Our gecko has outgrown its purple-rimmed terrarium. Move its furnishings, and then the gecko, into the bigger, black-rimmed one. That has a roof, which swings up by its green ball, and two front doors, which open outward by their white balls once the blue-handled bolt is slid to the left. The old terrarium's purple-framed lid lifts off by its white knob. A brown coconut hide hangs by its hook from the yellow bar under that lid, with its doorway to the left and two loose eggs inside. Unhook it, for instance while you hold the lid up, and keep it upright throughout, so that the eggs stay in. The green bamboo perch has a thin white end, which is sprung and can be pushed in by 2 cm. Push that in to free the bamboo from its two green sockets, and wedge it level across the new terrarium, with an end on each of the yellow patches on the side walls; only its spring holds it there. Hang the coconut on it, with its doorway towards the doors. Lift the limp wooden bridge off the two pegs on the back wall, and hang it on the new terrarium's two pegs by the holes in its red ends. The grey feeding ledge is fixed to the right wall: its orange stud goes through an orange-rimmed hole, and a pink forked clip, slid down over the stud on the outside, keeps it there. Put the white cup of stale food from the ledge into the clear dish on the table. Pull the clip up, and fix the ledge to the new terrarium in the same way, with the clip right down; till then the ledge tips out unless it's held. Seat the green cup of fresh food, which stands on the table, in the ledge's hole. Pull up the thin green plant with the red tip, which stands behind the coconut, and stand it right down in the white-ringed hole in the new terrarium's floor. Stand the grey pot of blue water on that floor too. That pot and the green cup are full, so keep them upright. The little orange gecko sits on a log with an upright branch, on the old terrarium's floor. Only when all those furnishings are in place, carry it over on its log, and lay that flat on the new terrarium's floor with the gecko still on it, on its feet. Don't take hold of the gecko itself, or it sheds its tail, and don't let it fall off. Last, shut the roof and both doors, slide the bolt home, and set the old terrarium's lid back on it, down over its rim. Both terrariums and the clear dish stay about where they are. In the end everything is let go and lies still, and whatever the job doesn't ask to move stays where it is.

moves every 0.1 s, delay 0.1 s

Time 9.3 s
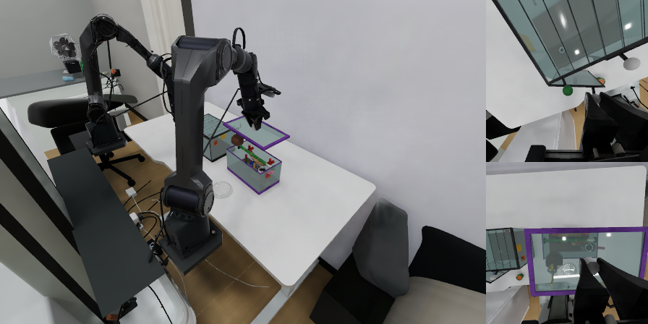C538 R513601426517598514563500423022 L428629476500600501524500403017

R509506454 L457500514501531501493
R509505455 L460500520501531500493
R509505455 L467500526501530500493
R509506455 L472500529501529500490
R509506455 L482499524501523499490
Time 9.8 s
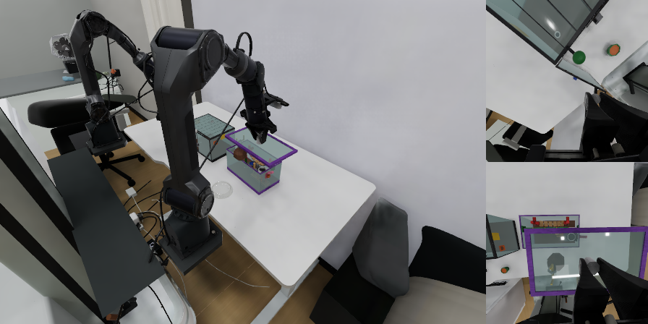C538 R516601406516598514563501422022 L412629485499600500482500402017

R509506455 L489499518501517499490
R508506458 L495499512501510499490
R507506461500500499490 L497499508501505500490
R505505473 L499499504500502500517
R504505482 L499499503500501500518
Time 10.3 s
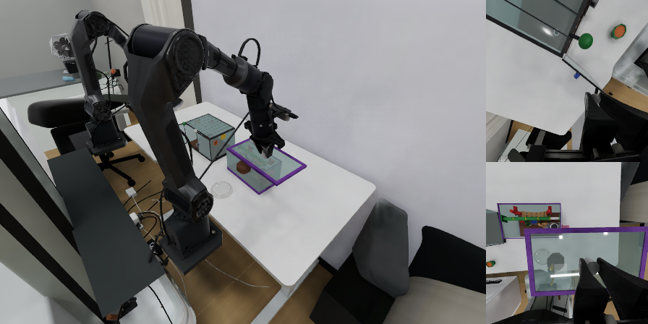C538 R519602389517598514563500423022 L410629490500600500468501405020

R502504492 L499499502500501500513
R501504496
R501504498
R501505499
R501505499
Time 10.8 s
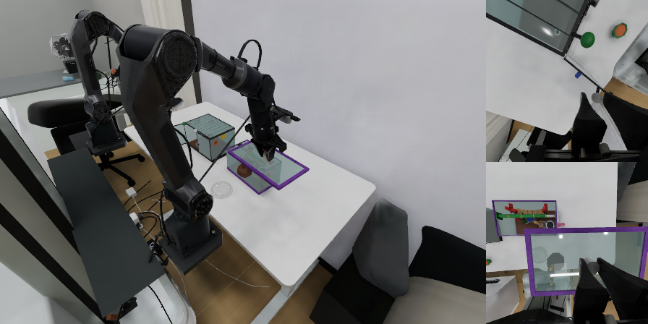C538 R519601387517597514564500423022 L410629491500600501467501406033

R501505499
R500504499
R500503500
hold
hold
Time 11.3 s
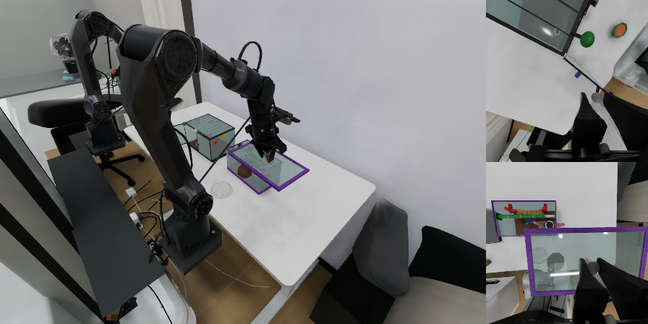C538 R519602387518597515563500423022 L409629491500600500467501406033

hold
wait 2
L505484499500493499500
L509468498501487497500
L518471497501474495500
L524483495501466493500
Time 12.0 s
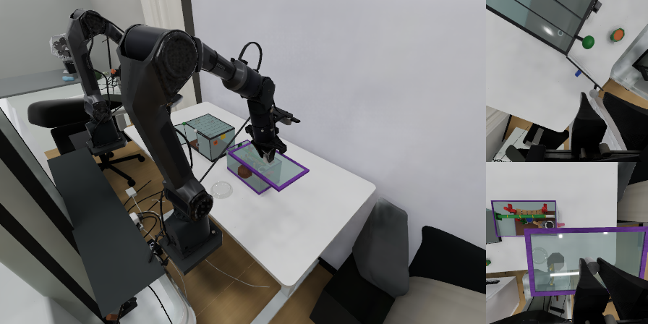C538 R519602387518597515563500423022 L411622491502600501478502402033

L528494495501460493500
L530497496501458492500
L532498498502457491500
L532499498502457491500
L532504499502457491500
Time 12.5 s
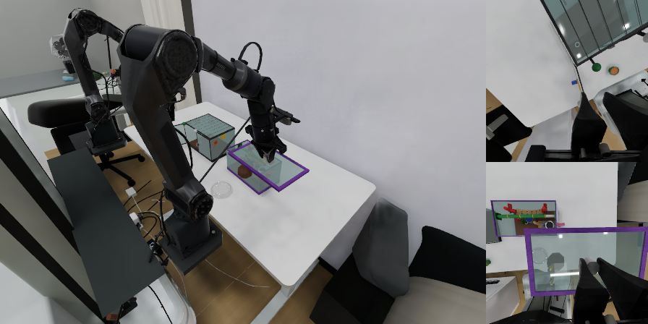C538 R519602387518597515563500423022 L422621487509599505535501406033

L533507500502458492500
L527517503502470494500
L520524506502483496500
L513521506502493497500
L510515505502498497500
